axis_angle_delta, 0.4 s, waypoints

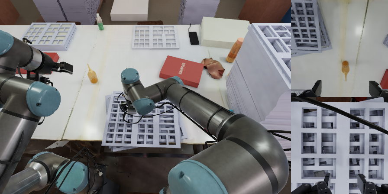R 344 48 149, 0 0 -100, 1 100 0, 54. L 377 348 442, 50 1 -87, -1 100 0, 88. Camera -81 -32 933, 56 2 -83, 2 -100 -1

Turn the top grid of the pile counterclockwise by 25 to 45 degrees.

right position: -0.4 0.2 -6.1; rotation: -0.57 -0.42 -0.71 0.7; gripper: 5.4
